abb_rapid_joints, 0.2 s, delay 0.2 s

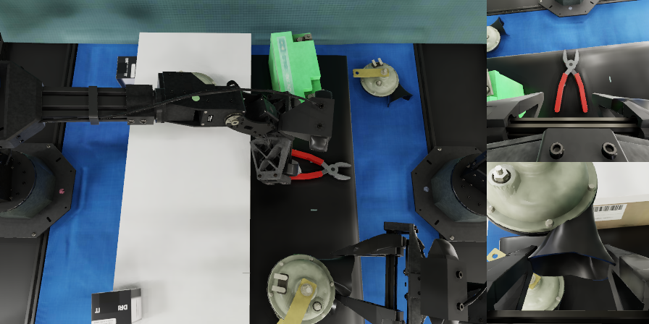R joints 53 -20 37 -68 55 91, -168 -134 272, 11 88 -46, 99 -11 1, 48. L joints 8 21 -5 -14 40 23, 48 -103 161, -7 -57 -82, -99 12 -1, 68. Camera -166 -4 811, 28 0 -96, 1 -100 0
T_ROB_R: MoveAbsJ [52.6,-19.8,36.8,-67.6,55.0,91.3], vmax, fine, tool0;
T_ROB_R: g_MoveTo 47.9;
T_ROB_L: MoveAbsJ [8.1,20.6,-4.6,-13.7,40.3,22.9], vmax, fine, tool0;
T_ROB_L: g_MoveTo 68.0;

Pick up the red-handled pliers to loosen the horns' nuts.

T_ROB_R: g_MoveTo 3.5;
T_ROB_L: MoveAbsJ [6.9,29.4,-8.8,-11.8,40.4,21.3], vmax, fine, tool0;
